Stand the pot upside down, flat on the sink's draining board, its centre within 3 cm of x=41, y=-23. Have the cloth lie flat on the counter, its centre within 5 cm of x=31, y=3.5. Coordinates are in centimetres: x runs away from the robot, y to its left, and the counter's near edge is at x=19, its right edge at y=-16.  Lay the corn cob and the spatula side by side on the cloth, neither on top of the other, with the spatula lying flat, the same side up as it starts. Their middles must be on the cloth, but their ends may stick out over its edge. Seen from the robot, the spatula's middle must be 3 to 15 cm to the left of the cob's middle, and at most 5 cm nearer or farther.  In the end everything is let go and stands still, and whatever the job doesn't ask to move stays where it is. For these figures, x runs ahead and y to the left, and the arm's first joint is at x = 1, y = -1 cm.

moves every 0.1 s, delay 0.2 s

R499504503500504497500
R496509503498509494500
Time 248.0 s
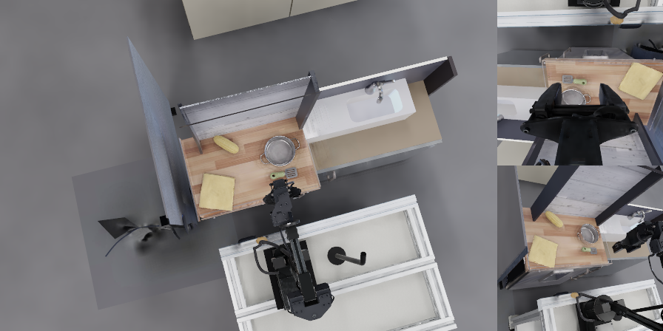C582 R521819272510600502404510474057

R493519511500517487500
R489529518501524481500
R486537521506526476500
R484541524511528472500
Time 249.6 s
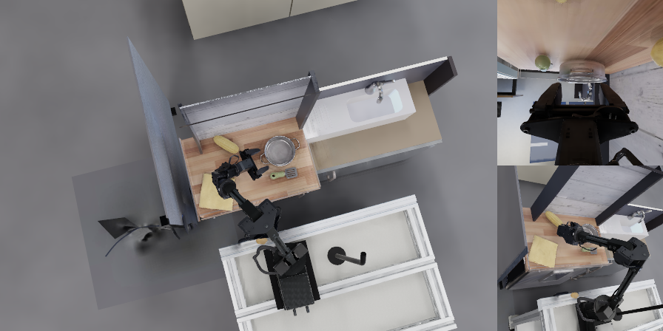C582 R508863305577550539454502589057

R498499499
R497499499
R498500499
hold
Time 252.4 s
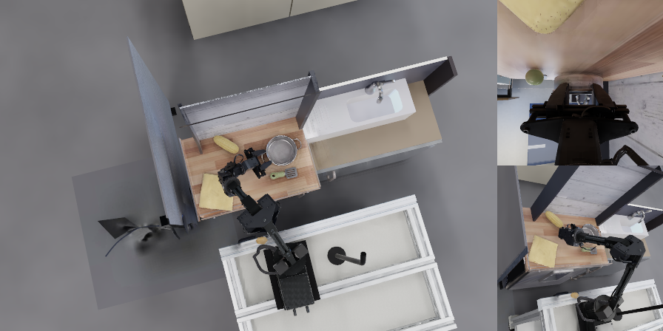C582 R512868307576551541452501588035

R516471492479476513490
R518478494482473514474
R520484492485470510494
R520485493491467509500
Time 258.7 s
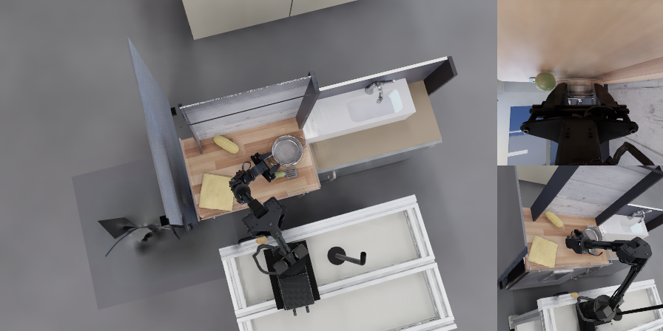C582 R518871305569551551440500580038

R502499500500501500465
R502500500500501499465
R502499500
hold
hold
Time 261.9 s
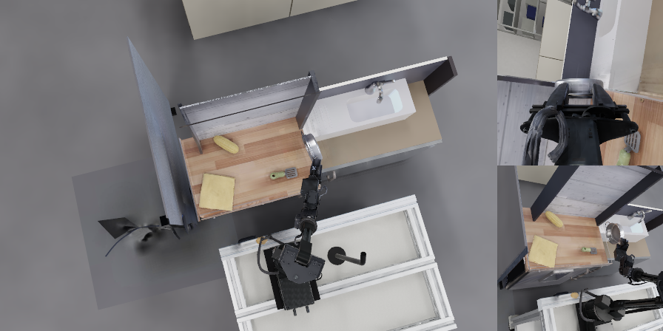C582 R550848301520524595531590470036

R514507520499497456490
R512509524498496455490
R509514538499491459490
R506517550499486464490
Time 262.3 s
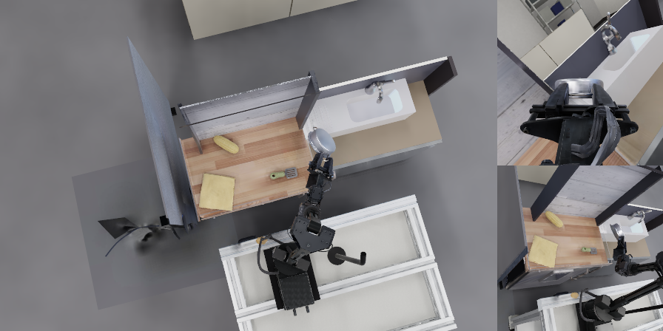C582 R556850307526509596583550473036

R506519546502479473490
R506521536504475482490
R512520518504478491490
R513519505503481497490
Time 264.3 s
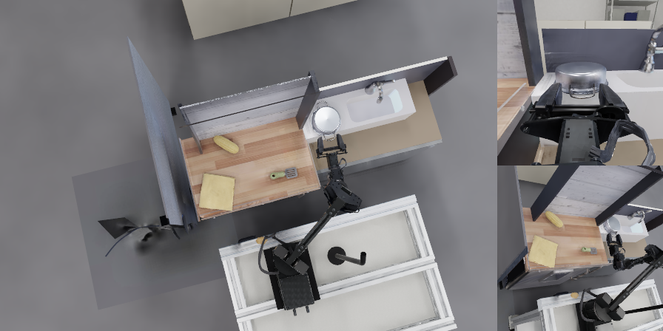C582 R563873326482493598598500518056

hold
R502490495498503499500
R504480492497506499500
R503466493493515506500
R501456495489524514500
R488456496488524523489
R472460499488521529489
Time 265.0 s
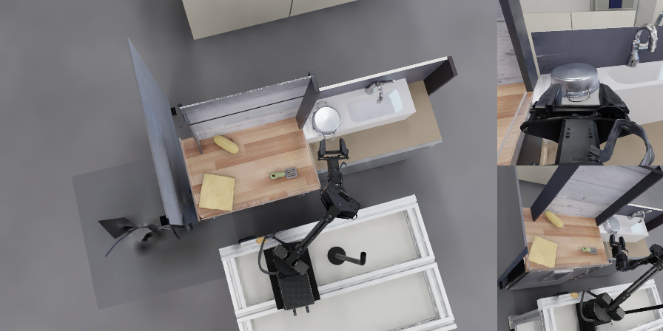C582 R565868322500505600600507500056

R465475493483515530494
R461484488481510530500
R463494484477511529500
R463497483475511528500
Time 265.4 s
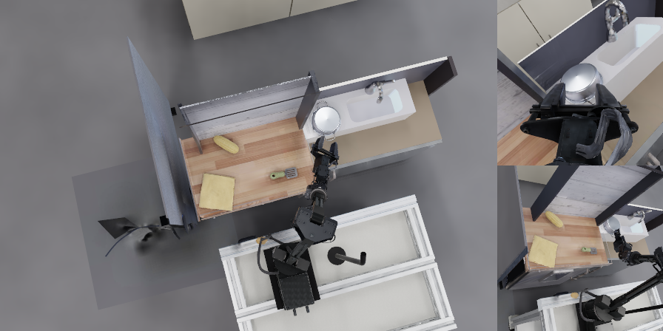C582 R557858319521538590583541463045

R462499483472513526500
R463500483470514523500
R463500483467515519500
R463502482463518518500
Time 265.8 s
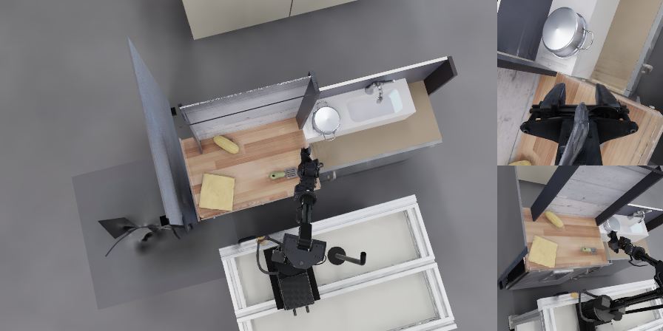C582 R545862308514581557551544426045

R469502488468514512500
R475504491473510507500
R485504496485505504500
R492502502497501502500
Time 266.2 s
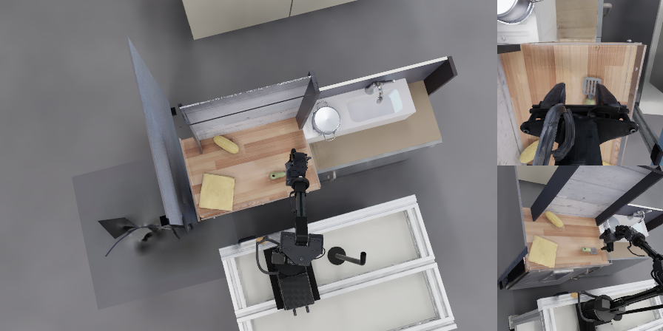C582 R534862300504599510524509403045

R495501502
R495499502
R495499502
R496500502
R497500502
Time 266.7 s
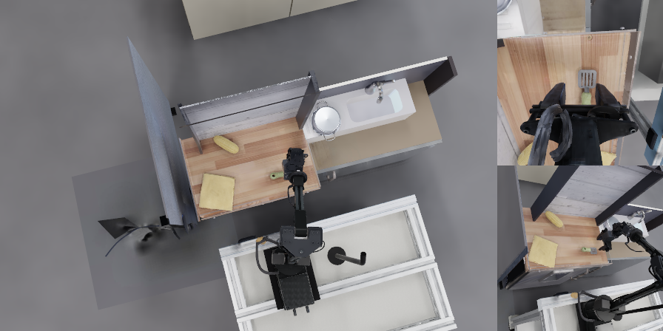C582 R532863299502600501521501402045

R498500501
R499500501
hold
hold
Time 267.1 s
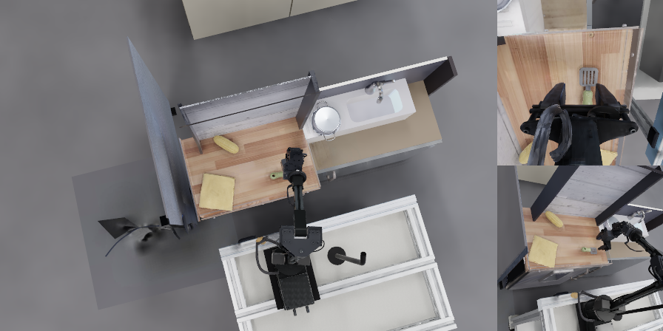C582 R531863300501600502521501402045

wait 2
R491501494
R483503488
R479510487
R480517489500500500500
R489522493
R496525496
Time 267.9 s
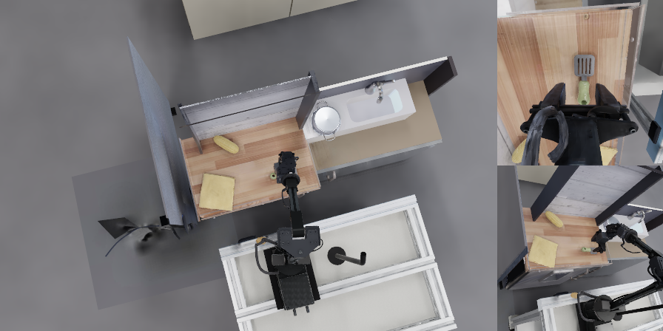C582 R526865297501600500520500402045

R500522497
R500516497
R500508498500499500460
R501504498500499500460
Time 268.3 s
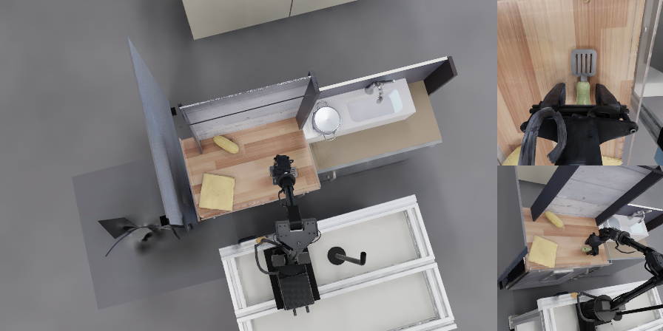C582 R522874296501600501520501402045

R501501499500500500470
R500501499500500500483
R500501499500499500483
R500500499500499500483
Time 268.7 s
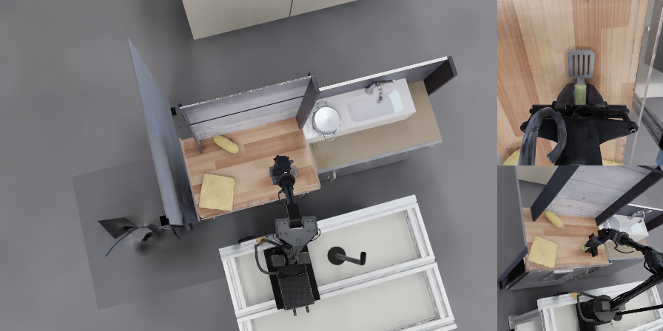C582 R523875295501600501520501402018

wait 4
R500488500
R500475499
R483472498499514499490
R467473497500528499490
R455483496501531498490
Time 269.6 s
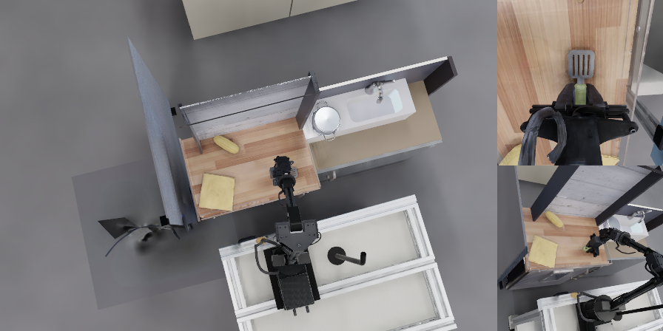C582 R522871294501600499514499401018

R452493494500533498490
R451496493500534498490
R451497493501534497490
R451499492500535498490
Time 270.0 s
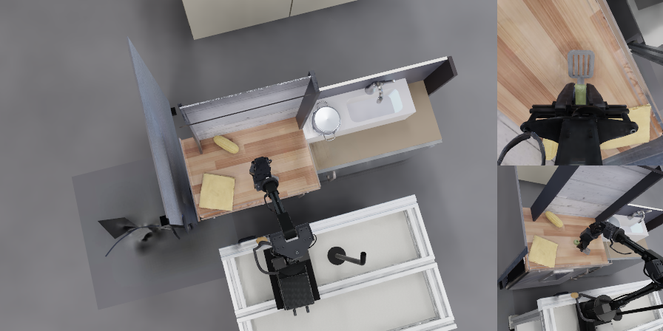C582 R505866292501600499460499408018

R451499492501536498490
R452499492501537498490
R452499492502537499490
R453501492502538499490
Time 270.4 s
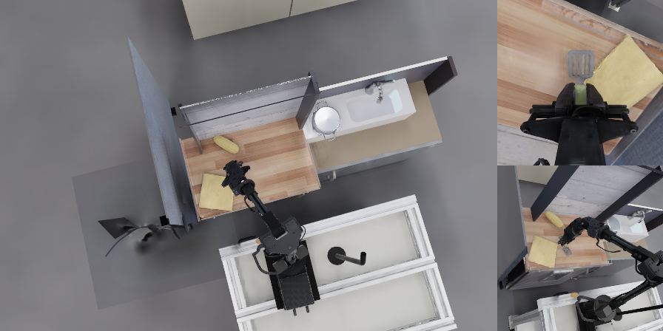C582 R485865289500600499415500448018

R454502492502539500490
R469511494502524500490
R485521496501508499490
R495520500500503498490
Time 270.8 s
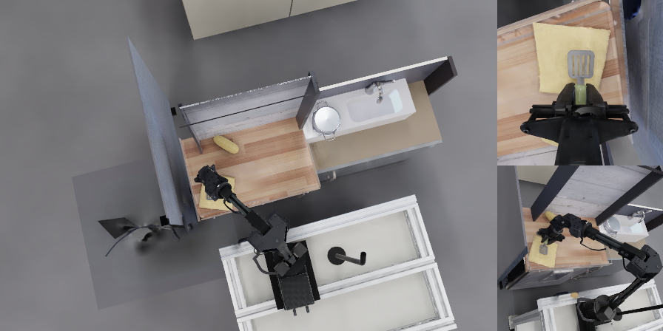C582 R467866286499600500400498504018

R500515501
R500506502
R500501502
R499499502
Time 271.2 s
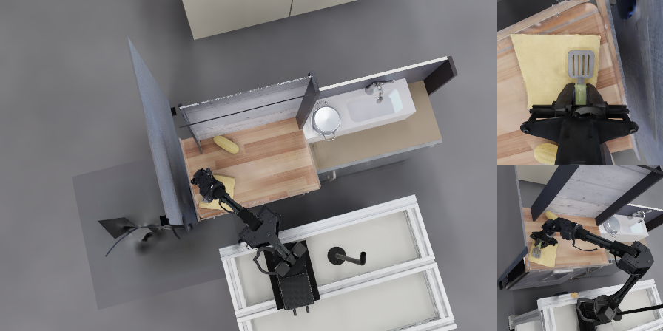C582 R465873285500600499400500509018

hold
R500499502
R500499502
hold
hold
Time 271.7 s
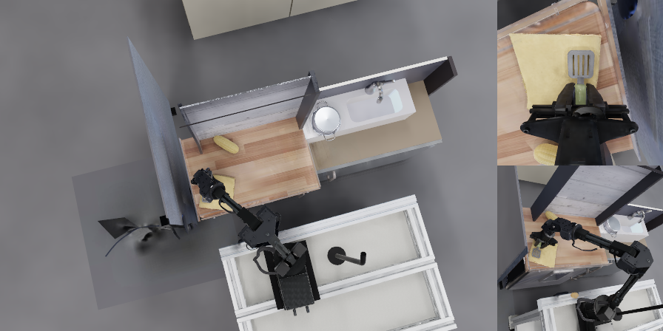C582 R465873285500600500400501509018

hold
hold
hold
hold
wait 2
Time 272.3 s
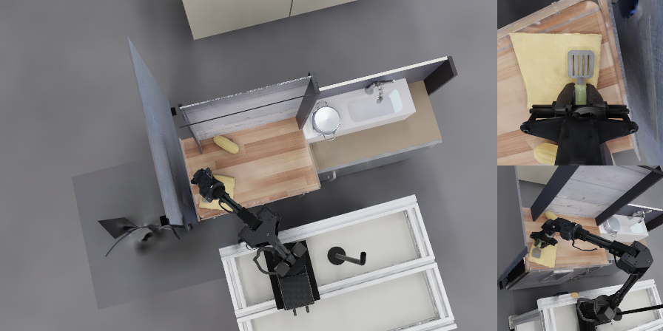C582 R465873285501600500400501509018

hold
hold
R501500500500500500517
R501500500500500500517
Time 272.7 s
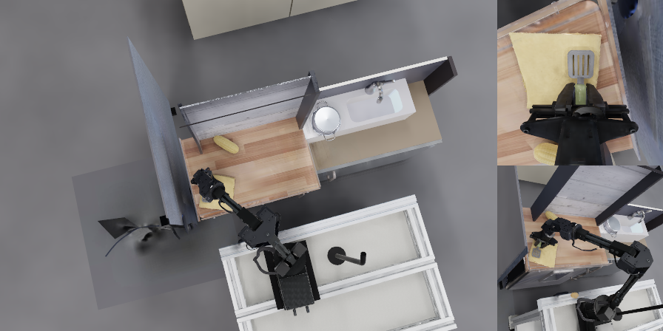C582 R465873285501600500400501509018

R500500500500500500513
hold
hold
hold
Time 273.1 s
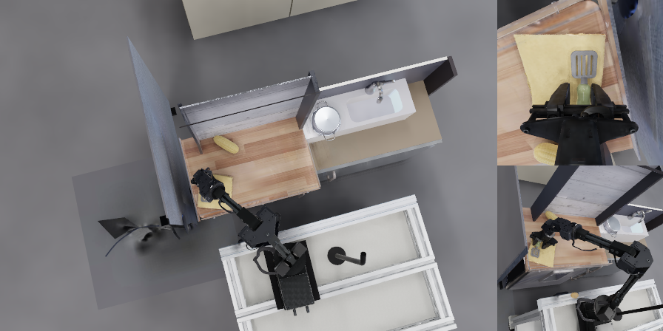C582 R465873285501600500400501509033

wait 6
R500489500
R500479500
R506475509501487506523
R512473517501475511523
R518482523504472513512
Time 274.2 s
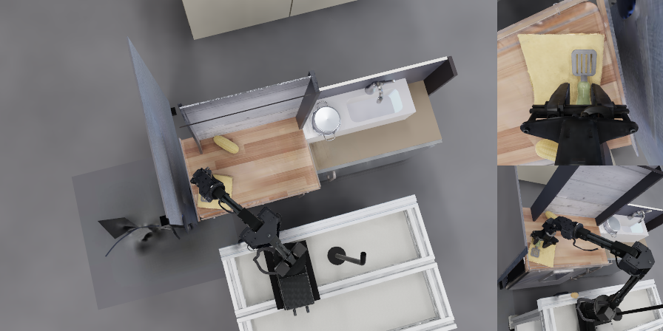C582 R465871285501600500400501509033

R524492529507471514500
R525497529511471512500
R525498529514472510500
R524498527516473507500
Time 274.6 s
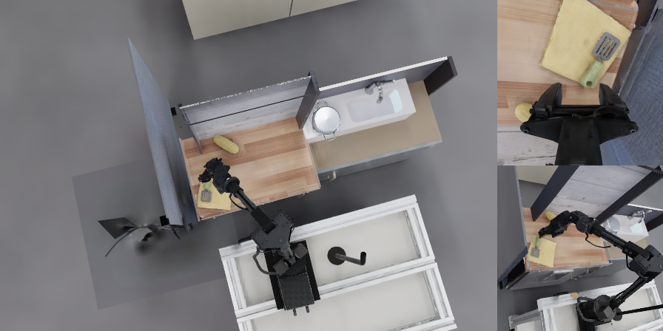C582 R470864294482598504412486455056

R525498527518474505500
R521498522516480503500
R518498517513487502500
R511499509506494501500
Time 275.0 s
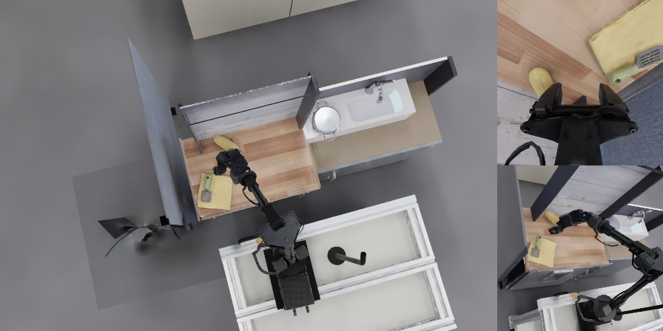C582 R477863304468594516443494418056

R506499503
R504498502
R503499501
R504499501
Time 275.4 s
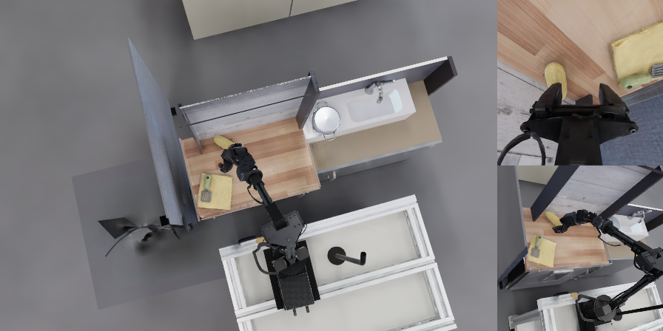C582 R479863307466592520452501412056

R503498501
R503499501
hold
hold
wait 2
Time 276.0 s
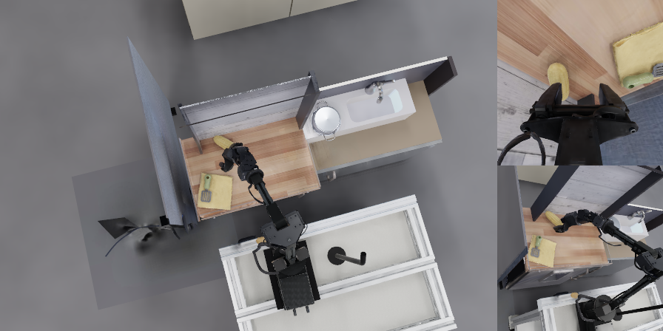C582 R480863307466592521450501413056

R507502508
R514504516
R514512520500500500500
R510520521
R501526514
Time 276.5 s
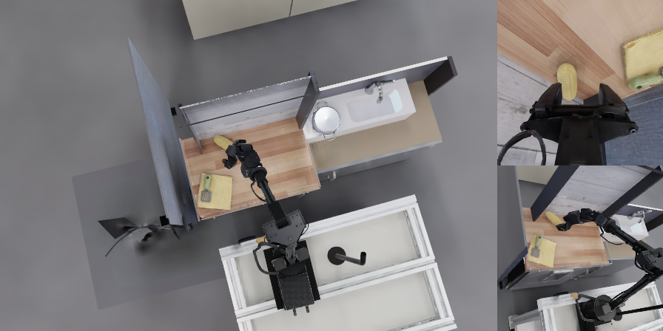C582 R483863311465591523451503413056

R495526508
R492521504
R492515504
R494508503501498500460
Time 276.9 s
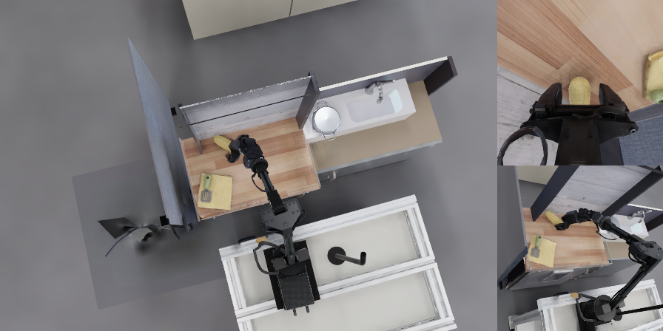C582 R485871316465592520450500413056

R496504501501498500460
R497502500501499500460
R497501500501499500471
R497501500500499500472
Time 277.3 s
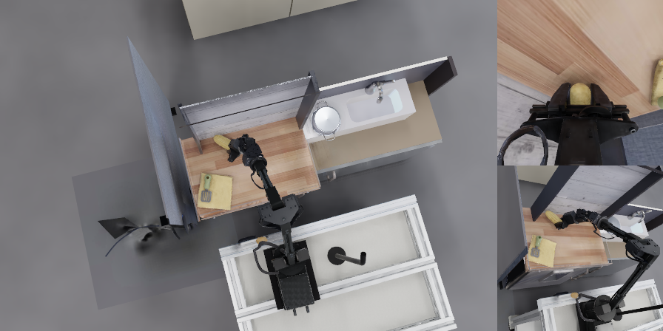C582 R484874317465591521450500413030

R496501500500499500472
R497501500
R497501500
R498501500
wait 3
R501491497
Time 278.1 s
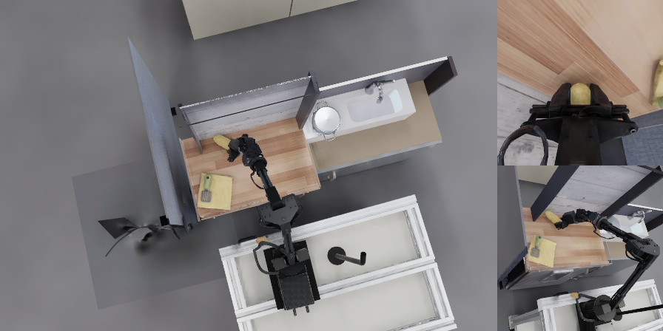C582 R484874317465591521450501413029

R504482494
R502474487497507498490
R500468483494514496490
R496478474492520494490
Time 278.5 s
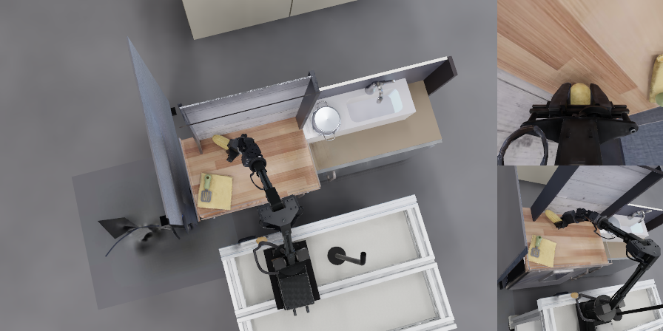C582 R484871316466591521448500415029

R495490467492526493490
R494497463494526492490
R494497463496525492490
R494497464500524494490
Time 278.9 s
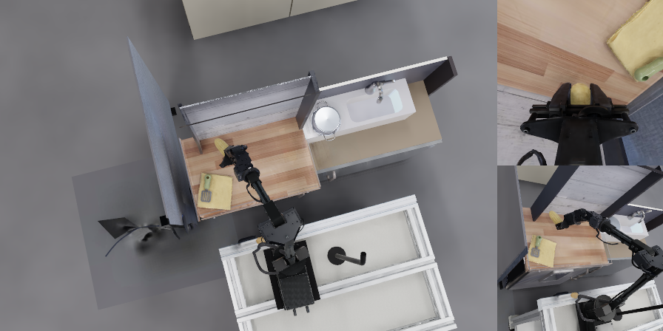C582 R482865308477595520424496435029

R494498464503524494490
R494497464507522496490
R494497464509520498490
R494499464510518501490
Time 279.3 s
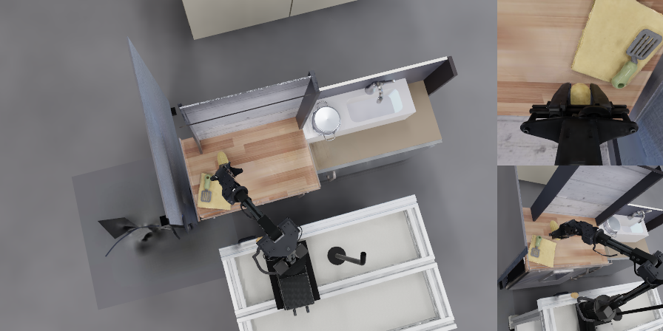C582 R479865293496597526403502476029

R495500465511516502490
R497509475509510502490
R499518485506503501490
R503520494
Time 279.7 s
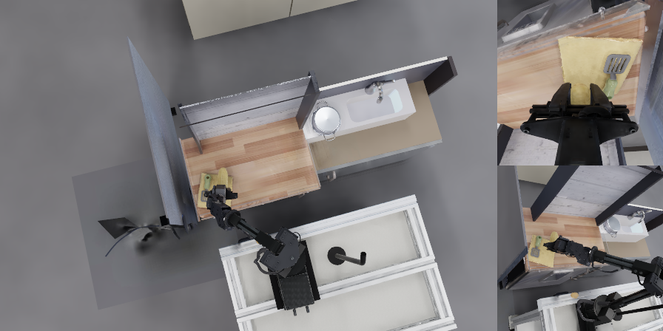C582 R476866279502592539400500505029

R504518497
R504509500
R504502500
R503500500
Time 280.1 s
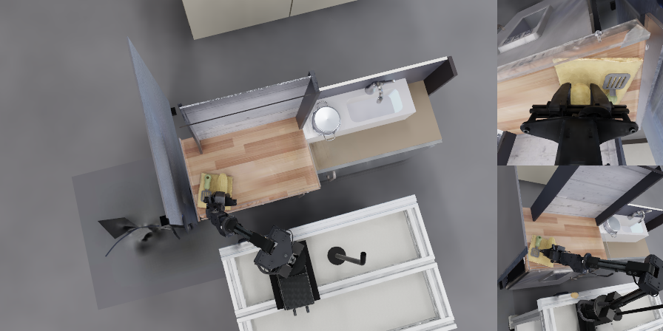C582 R476872277502591542400499507029

R503500500
R503500500
R504500500
R502499501
